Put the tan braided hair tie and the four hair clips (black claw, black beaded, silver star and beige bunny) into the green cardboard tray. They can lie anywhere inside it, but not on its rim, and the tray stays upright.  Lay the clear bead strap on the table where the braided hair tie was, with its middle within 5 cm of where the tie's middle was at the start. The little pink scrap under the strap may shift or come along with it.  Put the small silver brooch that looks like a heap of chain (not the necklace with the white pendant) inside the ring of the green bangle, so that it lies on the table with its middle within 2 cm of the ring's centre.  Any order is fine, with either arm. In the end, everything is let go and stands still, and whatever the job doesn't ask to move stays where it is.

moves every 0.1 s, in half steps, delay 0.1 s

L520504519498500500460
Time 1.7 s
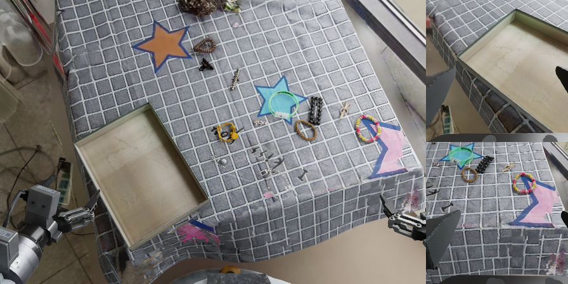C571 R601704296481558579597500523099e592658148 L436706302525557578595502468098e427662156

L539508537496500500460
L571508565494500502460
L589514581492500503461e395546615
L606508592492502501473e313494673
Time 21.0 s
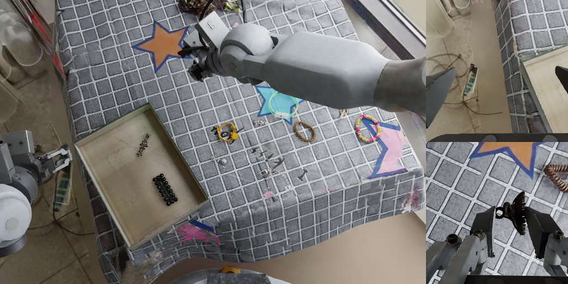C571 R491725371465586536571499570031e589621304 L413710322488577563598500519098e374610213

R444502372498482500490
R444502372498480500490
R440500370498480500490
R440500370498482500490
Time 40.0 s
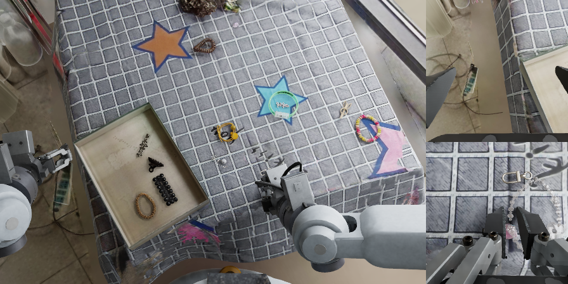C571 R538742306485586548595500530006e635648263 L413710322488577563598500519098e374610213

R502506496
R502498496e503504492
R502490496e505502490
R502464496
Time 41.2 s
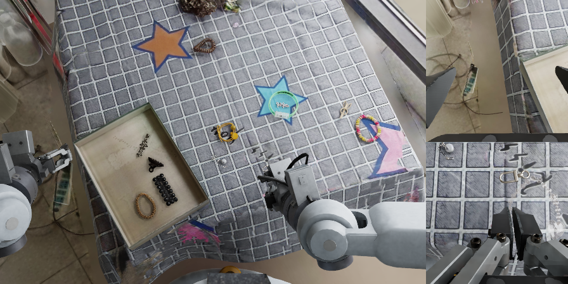C571 R539731306486587547595499530006e638644261 L413710322488577563598500519098e374610213

R512498521500496502496
R525498542500492502496
R554498576502488498496
R564498597502480498496
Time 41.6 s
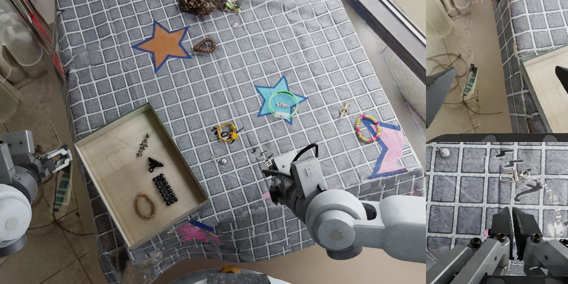C571 R542731312480587545593501538006e641640258 L413710322488577563598500519098e374610213

R579500614502480498496
R586506618502480500496
R574532596502484498496
R562558573502490498496
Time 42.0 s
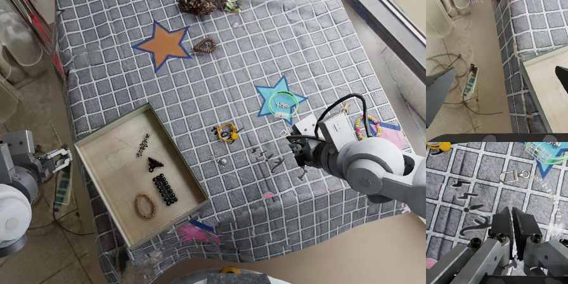C571 R556734335472586543585501553006e645633255 L413710322488577563598500519098e374610213

R531560532498494498514
R519550511498500498514
R500526500498500500511
R502512496
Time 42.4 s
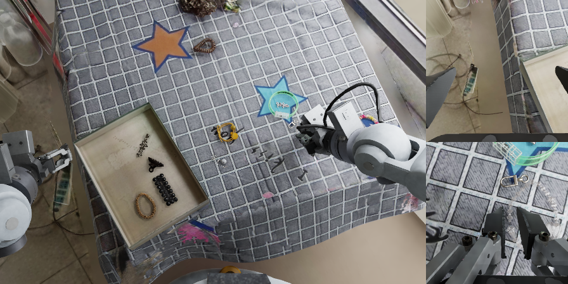C571 R560742338472587542584500555017e644633256 L413710322488577563598500519098e374610213

hold
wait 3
R504478502500504500500
R508454505500508500500
R524446518502526500500
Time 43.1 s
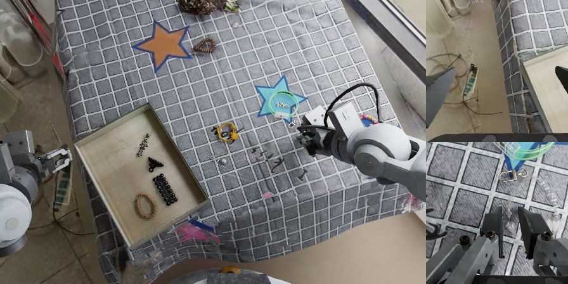C571 R561738338474587542586501552018e644633256 L413710322488577563598500519098e374610213

R536454525502542500500
R540472525500548502516
R542484525500548502516
R542494525502548500511
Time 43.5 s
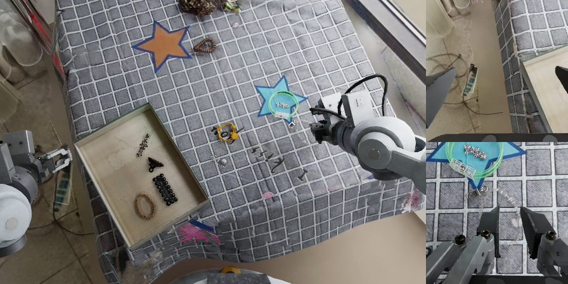C571 R572732344492587549599500515032e644634256 L413710322488577563598500519098e374610213

R540496527502548500500
R542502525500548500500
R546502528500550500500
R548506528500550500500
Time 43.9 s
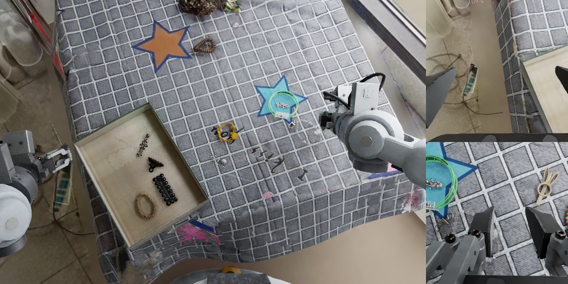C571 R580732348508587549598500483033e642637259 L413710322488577563598500519098e374610213

R551506532500550500500
R549510530500540500500
R546514528500530500500
R529512516500518500500
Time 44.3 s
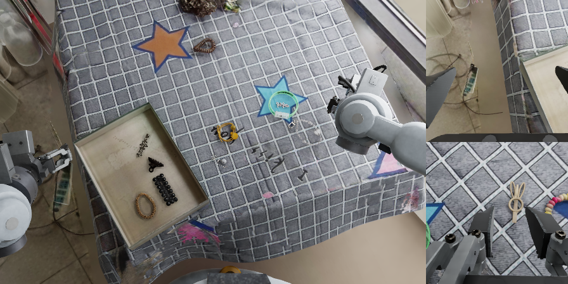C571 R589734354522587544589500455033e638640263 L413710322488577563598500519098e374610213

R511504507e496512498
hold
hold
hold
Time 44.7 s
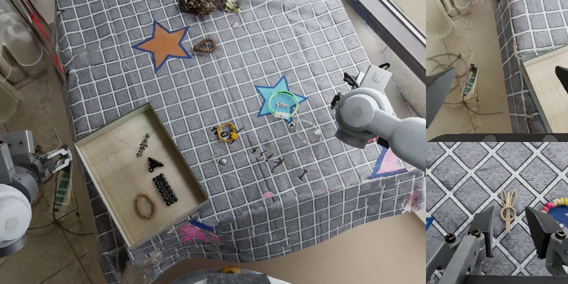C571 R590734355523587544588501452033e637642264 L413710322488577563598500519098e374610213

hold
R500516500
R500530500500498498500
R500538498
R502536498
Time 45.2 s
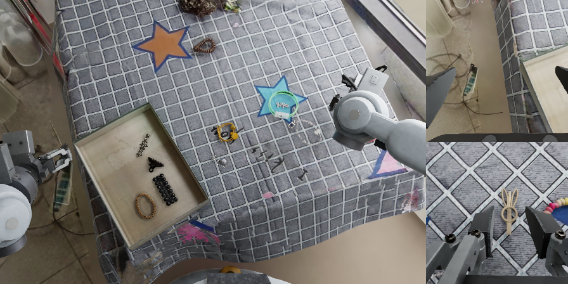C571 R590739355524587544588500453033e636643264 L413710322488577563598500519098e374610213

R502526498
R502518498
R498508500500500500467
R500506500500500500467
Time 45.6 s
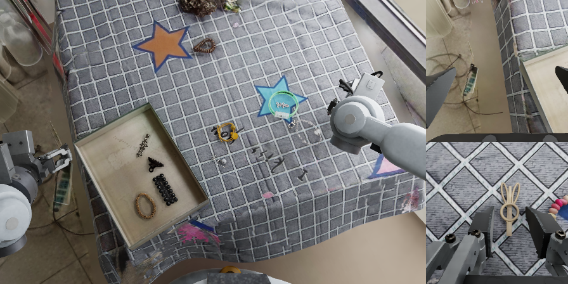C571 R590742355524587544588500453022e635645264 L413710322488577563598500519098e374610213

R502506498500500500479
R502504498500500500484
R502496496500500500484
R502488496498500500484
R500464498
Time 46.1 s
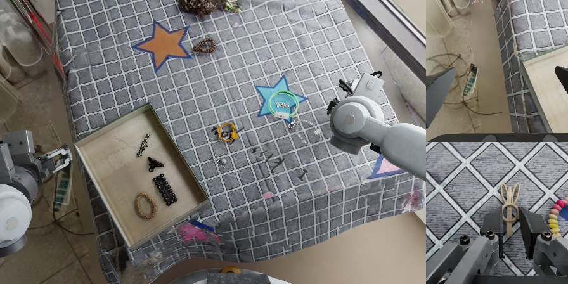C571 R591742354524587543588499453018e636644264 L413710322488577563598500519098e374610213

R498440504
R496440506
R496454504e507494491
R496476500e504502494
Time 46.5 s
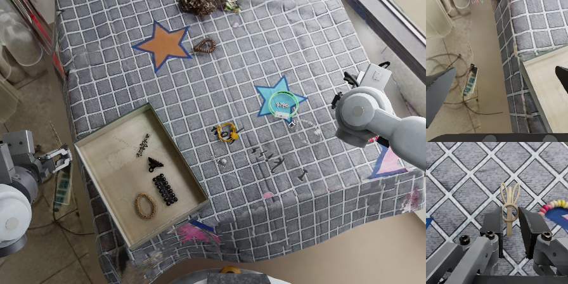C571 R591732355524587543588499453018e637642264 L413710322488577563598500519098e374610213

R498492500
hold
hold
hold
